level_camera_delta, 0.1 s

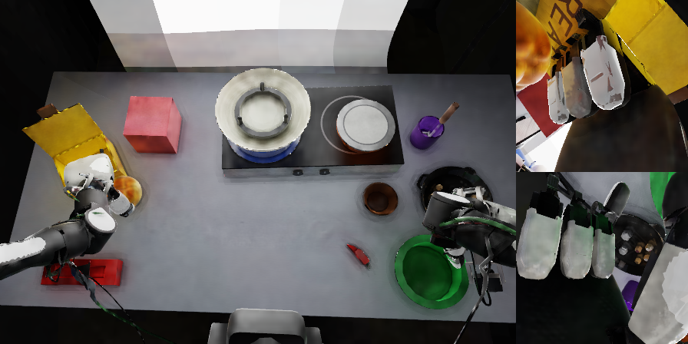R 388 796 122, -18 98 -8, -90 -20 -37, 37, tips 44 103 67, 46 40 74, 26 75 5, 39 74 -10, 51 73 -28. L -353 842 277, 29 95 14, -50 2 87, 72, tips 15 -122 79, 16 -23 82, 18 -73 13, 35 -73 3, 51 -72 -7. Camera 870, -3 93 36, 100 4 0

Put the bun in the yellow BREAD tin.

R500500500500500500505t500500500i500501500 L500468503503500500457
